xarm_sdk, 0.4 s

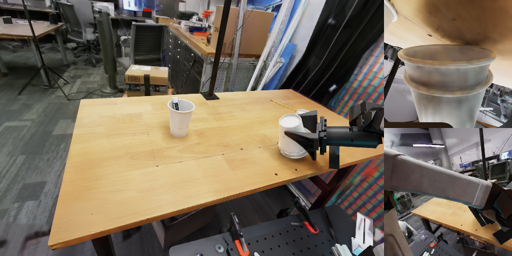R 369 -74 117, 72 56 -41, -69 65 -32, 63. Camera 27 395 393, 76 -33 -56, -32 -94 11
arm.set_servo_cartesian([368.6, -74.1, 116.9, -142.1, 58.3, -99.5])
arm.set_gripper_position(729)

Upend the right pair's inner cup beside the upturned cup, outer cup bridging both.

arm.set_servo_cartesian([371.3, -100.3, 145.8, -144.7, 72.3, -101.4])
arm.set_gripper_position(707)
